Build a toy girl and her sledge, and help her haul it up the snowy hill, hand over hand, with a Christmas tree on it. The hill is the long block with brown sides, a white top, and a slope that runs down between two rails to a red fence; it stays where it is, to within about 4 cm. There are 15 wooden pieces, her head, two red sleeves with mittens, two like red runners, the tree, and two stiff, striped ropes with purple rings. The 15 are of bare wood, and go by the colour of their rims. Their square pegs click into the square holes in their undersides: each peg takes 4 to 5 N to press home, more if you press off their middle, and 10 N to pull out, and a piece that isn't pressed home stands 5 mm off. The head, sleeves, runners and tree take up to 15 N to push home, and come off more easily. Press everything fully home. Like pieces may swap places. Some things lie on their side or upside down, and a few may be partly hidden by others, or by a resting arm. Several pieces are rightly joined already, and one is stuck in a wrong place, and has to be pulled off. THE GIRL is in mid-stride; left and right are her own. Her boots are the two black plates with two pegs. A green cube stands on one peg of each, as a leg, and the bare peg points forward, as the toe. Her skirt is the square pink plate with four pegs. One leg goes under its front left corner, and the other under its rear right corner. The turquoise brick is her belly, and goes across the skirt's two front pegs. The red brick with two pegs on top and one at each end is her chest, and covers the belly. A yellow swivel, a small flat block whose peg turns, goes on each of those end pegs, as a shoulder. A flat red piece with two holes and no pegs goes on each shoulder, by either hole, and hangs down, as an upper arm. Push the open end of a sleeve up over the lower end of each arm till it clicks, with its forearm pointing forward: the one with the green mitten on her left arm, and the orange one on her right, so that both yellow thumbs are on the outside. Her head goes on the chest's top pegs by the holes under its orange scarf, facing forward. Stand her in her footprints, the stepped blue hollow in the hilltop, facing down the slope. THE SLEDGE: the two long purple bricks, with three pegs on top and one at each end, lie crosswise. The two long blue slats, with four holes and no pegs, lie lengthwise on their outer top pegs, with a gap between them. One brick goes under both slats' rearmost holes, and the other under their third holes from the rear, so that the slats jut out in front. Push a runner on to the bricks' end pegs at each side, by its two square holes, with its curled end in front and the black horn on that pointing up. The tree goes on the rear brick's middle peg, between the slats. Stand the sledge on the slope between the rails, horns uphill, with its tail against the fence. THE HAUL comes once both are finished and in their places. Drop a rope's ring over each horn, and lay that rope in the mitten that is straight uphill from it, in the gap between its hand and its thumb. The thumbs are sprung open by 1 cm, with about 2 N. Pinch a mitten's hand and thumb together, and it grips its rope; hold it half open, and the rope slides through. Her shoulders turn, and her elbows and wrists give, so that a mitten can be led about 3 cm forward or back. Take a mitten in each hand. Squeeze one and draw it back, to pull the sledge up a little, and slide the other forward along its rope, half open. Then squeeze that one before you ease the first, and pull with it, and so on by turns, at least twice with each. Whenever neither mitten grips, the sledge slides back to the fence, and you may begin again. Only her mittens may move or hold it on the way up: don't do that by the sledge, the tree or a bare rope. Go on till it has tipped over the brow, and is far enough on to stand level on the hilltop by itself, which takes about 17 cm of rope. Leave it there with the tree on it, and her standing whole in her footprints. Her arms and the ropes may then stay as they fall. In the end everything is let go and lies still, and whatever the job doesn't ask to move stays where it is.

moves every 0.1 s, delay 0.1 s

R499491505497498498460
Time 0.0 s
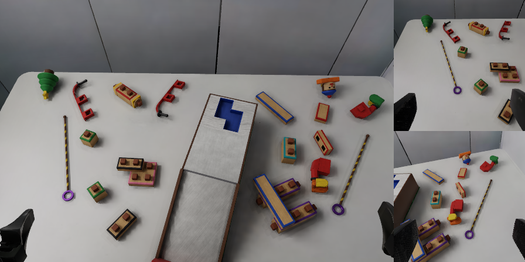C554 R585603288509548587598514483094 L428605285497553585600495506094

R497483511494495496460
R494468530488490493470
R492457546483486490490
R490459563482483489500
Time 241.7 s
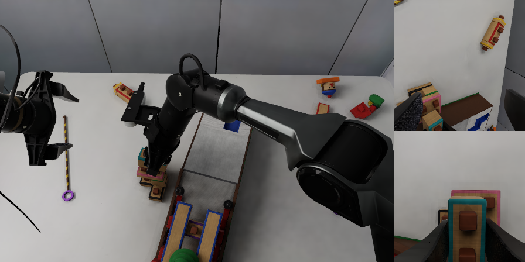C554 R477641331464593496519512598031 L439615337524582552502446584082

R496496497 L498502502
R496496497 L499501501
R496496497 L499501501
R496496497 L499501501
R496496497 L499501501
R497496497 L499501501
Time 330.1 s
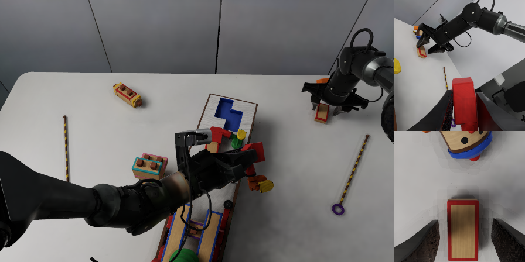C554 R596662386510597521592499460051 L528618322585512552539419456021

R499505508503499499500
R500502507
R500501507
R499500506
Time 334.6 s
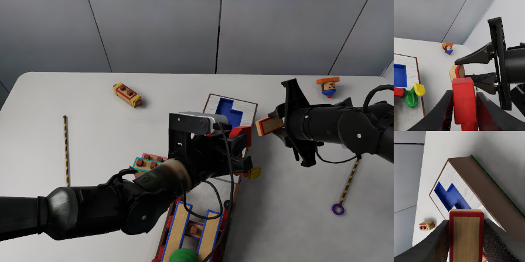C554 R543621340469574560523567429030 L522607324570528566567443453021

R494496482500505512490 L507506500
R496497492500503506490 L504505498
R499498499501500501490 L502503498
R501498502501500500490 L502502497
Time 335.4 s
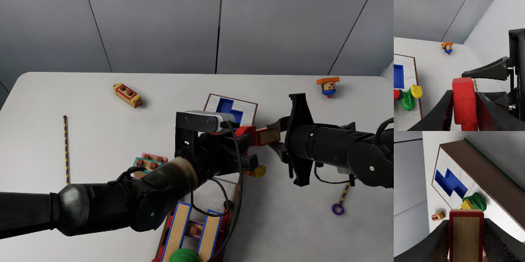C554 R541620334464570562510569428030 L524608324570529566568443453021

L502502498
L502501498
hold
hold
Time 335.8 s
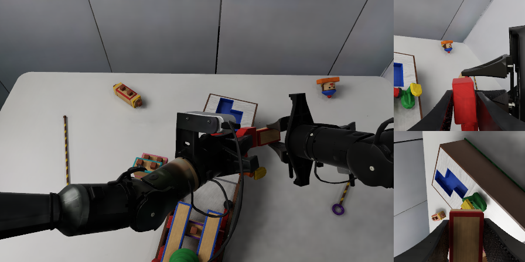C554 R540620334464569562510569429030 L524608324570530565567443453021

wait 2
L502502502499501500490
L503504504498501501490
L504503506499500500490
L504501508
L504500509501499499490
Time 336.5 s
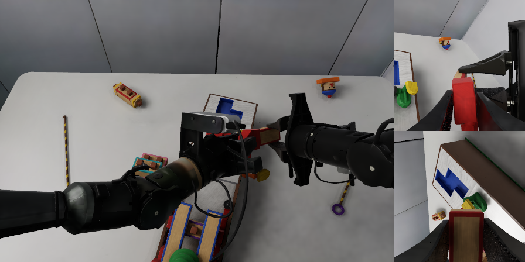C554 R540620334464569562510569429030 L526609324571531563567443453021

L504498509502498498490
L503499507
L502498506
L500506502501500500490
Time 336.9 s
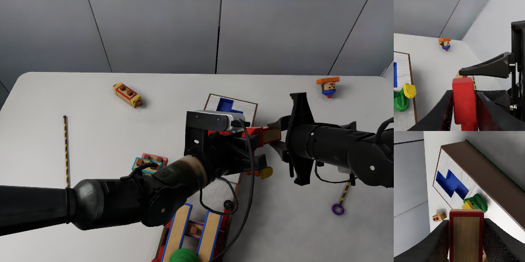C554 R541620334464569563509570429030 L528610325571531564567443453021

L498514498
L496519496
L495524495
L495526495499500503490
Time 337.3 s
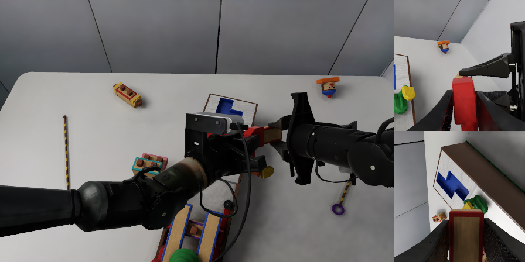C554 R541620334465569563510569429030 L528610325571527565566442452021

L495527495498500504490
L493525498498500502490
R499498501 L492524501498501500490
R499498501 L492524501498501499490
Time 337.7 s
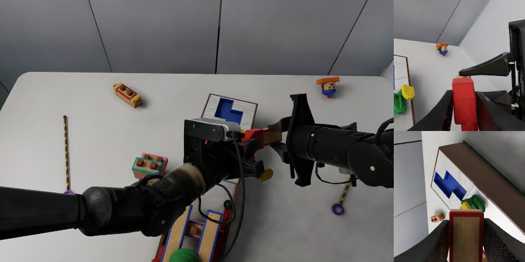C554 R541621334465570562510569428030 L528611325572523565564441450021

R499498502 L494524500499502499490
R499498502 L495523500499502499490
R499497502 L495522501499502499490
R498497501 L496520502499502499490
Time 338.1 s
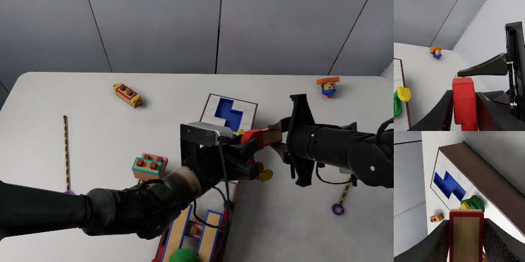C554 R542621334465570562511569428030 L528612325575516564558439447021

R498497501 L496518502499502498490
R498497501 L498508503499501500490
R497497501 L500498505500500502490
R497497501 L503500505498500503490
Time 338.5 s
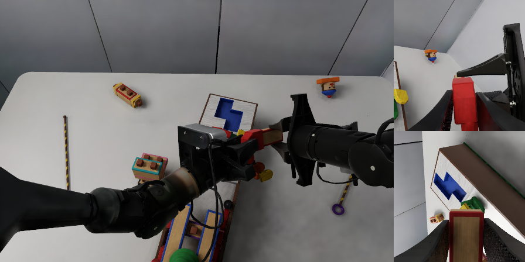C554 R542621334465570562511569429030 L528613325577512562555437445021

R498498500 L506500505497501502490
R498499500 L504500504
L502500502
hold
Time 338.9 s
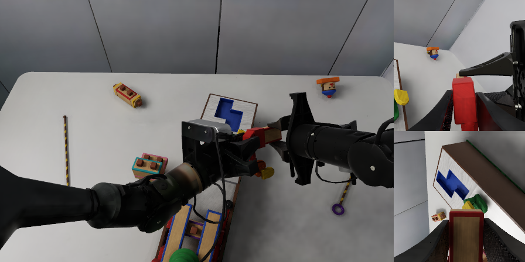C554 R541620334465569563511570429030 L529613327577515562556437446021

hold
hold
R500500500 L502501502
R500500500500500500490 L503501503
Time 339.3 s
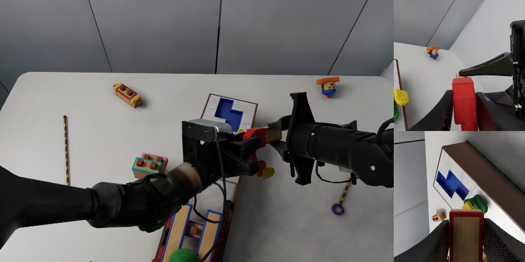C554 R541620334465569563511570429030 L529613327577516562556437447021

L505502503501500499490
L507503504
R498500499 L507503504
R497500499 L506503503
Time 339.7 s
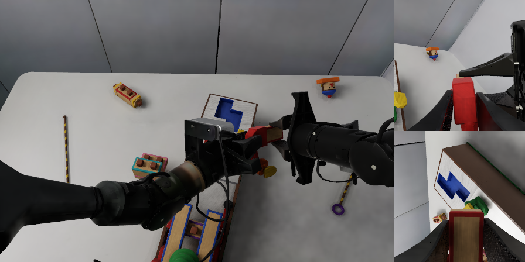C554 R542620334465569563510570429030 L530613328577515562556437446021

R497498499501499500490 L505504502
R496496499501500501490 L505506501501500500490
R493494498501499501490 L506508501500500501490
R491493498502498502490 L507510500
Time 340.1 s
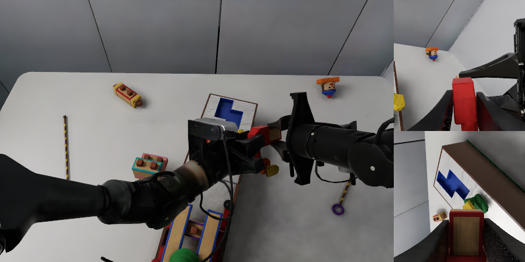C554 R541620334465569563510570429030 L532614328577514562555437446021

R488491497502497503490 L506511500499501502490
R486490496502496503490 L507512499498501503490
R485490495502496503490 L506513499498501503490
R484489495502496504490 L507513499498501503490
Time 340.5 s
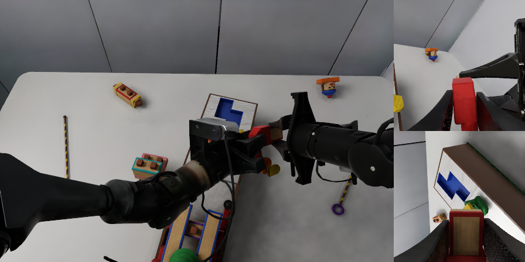C554 R542620335465569564510570429030 L532614329577514562555437446021

R484489495502496504490 L506513499498501503490
R484489495502496503490 L506513499498501503490
R489493496502497502490 L504509499499501502490
R493497498501498501490 L501504499499500501490
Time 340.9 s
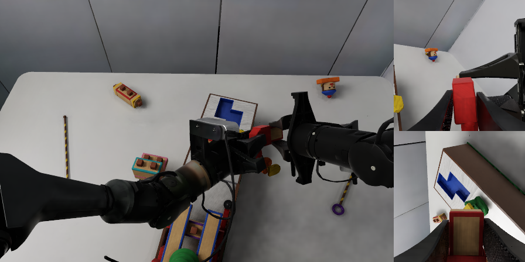C554 R542620335465569564510570430030 L532614329577514562555437446021

R496499498500499501490 L501502499500500500490
R498501499500499500490 L501500500
R498500499
R498500499
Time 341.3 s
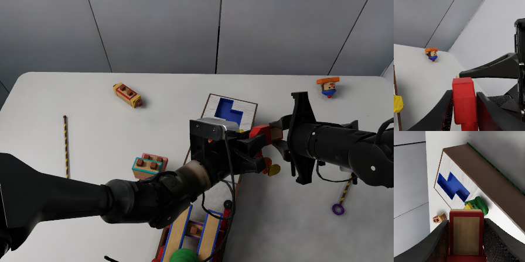C554 R542620335465569564510570430030 L532614329577514562555437446021

R498500499
R497500499
R498500499
R497500499
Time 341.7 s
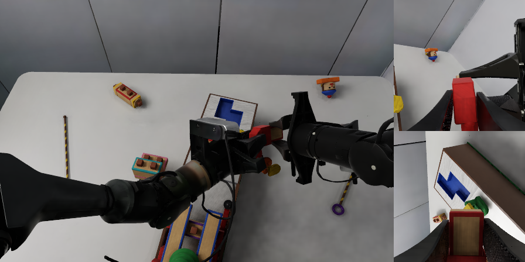C554 R542620335465569564510570430030 L532614329577514562555437446021

R497500499
R497500498
R497500498
R497500499
R497500499
R497500499
R497500499
R497500498 L500501500500500500514
R497500499 L500501500500500500509
R498500499 L500501500500500500505
hold
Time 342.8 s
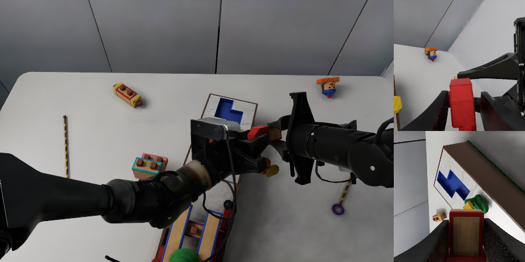C554 R541620334465569563511570430030 L533614329577514562555437446030

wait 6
L496500497
L492500494
L487499489
L482498484
R503501501 L481494483
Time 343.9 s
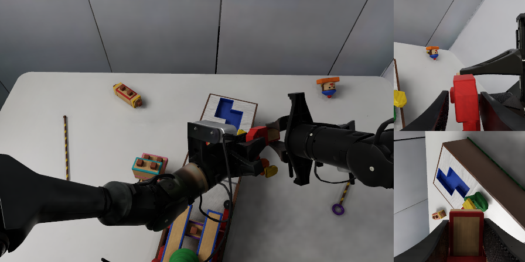C554 R540620334463569563511570430030 L531615327577516562556437446029

R504501502 L481490483
R504501502 L484489488501498497500
R504501502 L487489491501498497500
R504501501 L491489495502499497500
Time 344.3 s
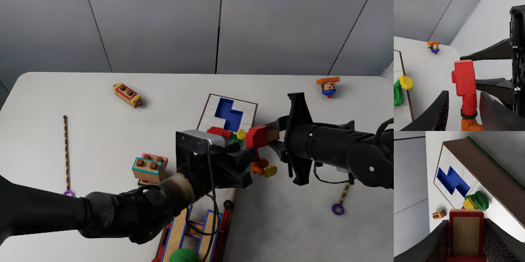C554 R540620334463569563511570430030 L526616322577517561556437446029

R504501501 L494490498502499498500
R504501501 L496490499
R503501501 L496490499
R504502501 L496491499
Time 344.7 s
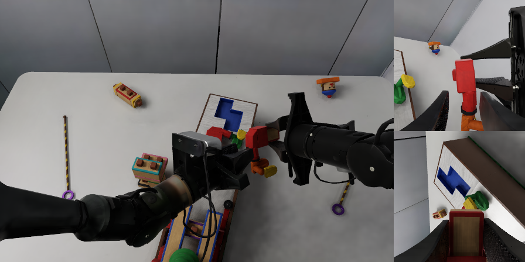C554 R540619334463568563511571430030 L525615322577517562556437446029

R504502501 L496491499
R504501502 L496491499
R504502501 L497491499
R504501501 L497491499
R503501501 L497492499
R503502501 L497492499
R504502501 L496492499
R504502502 L496492499
R504502502 L496492499
R504502501 L487492505502496501534
R504502501 L478492510503493505534
R503502501 L454497519503487514521
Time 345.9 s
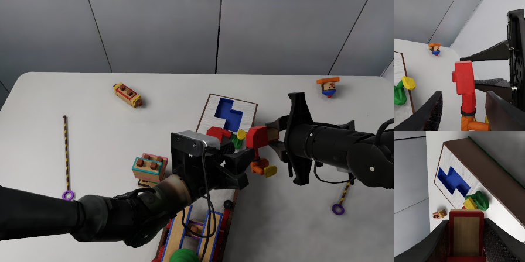C554 R540619334463568563511571430030 L524614322577516562556438446042

R504502501 L433504525502482523500
R504502501 L420515530499482531500
R504502502 L418522530495484535500
R504502501 L428530539490490537500
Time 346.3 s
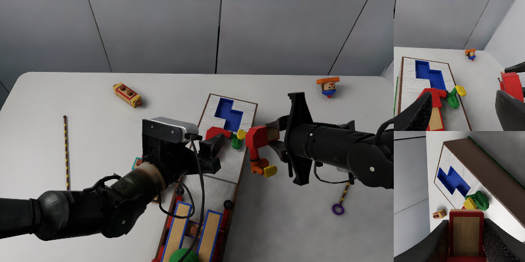C554 R540619334463568563511571430030 L505615331559530575579457456062

R504502501 L439535548486495537500
R504502501 L450533558485501531500
R503502501 L457531563485506526500
R503502501 L456531562486509519500
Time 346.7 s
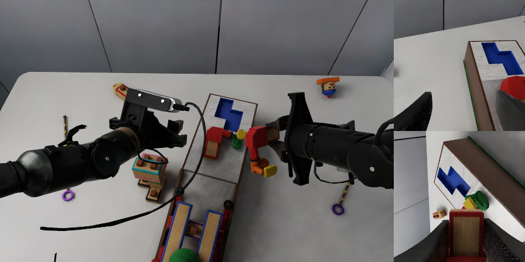C554 R540619334463568563511571430030 L485625349536558573593486465062

R503502501 L454529561487512516500
R503502501 L450525557491514511500
R503501501 L447521554493515506500
R503502501 L442516551497516502500
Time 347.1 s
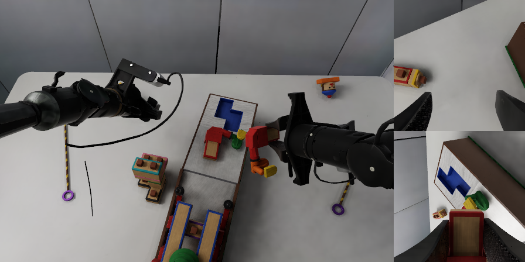C554 R540619334463568563511571430030 L471634368531572562590498457062

R503502501 L439512548500516500500
R503502501 L444512543503515498500
R503502501 L452514540505514498500
R503502501 L478514529504510497500
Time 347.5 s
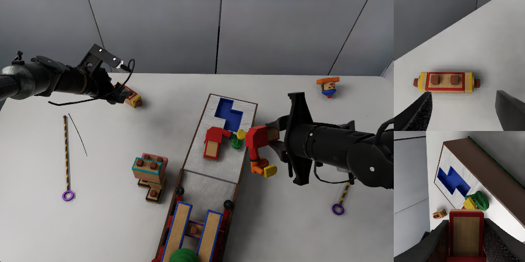C554 R540619334463568563511571430030 L447641388538573556582501443062

R502501501 L499514520502506497500
R502501500 L510507509501503497500
R502501500 L511500503500503497500
R502502500 L508497500500503498500
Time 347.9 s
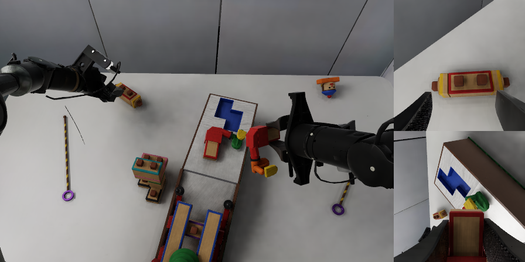C554 R540619334463568563511571430030 L443647394541572556579502439062

R502502500 L506498498499503498500
L506498497499502498500
L505499497499502498500
L505498498
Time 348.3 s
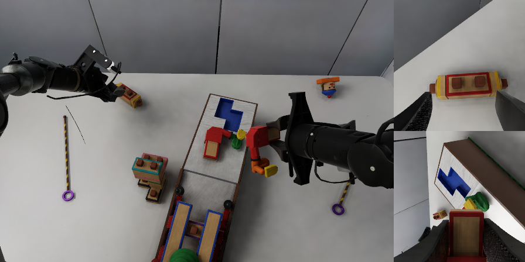C554 R540619334464568563511571430030 L444646394542572555579501438062

L505498498
L505498498
L505498498
L505498498
L504498499
L502498500
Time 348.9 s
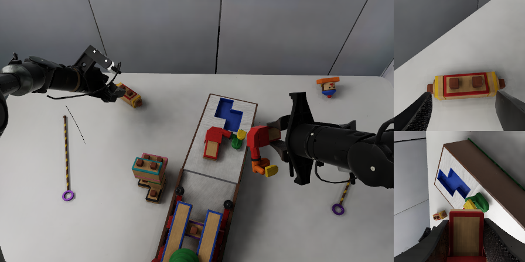C554 R541619334464568563511571430030 L444646394543572555578500438062

hold
hold
hold
L503504503
L505507505
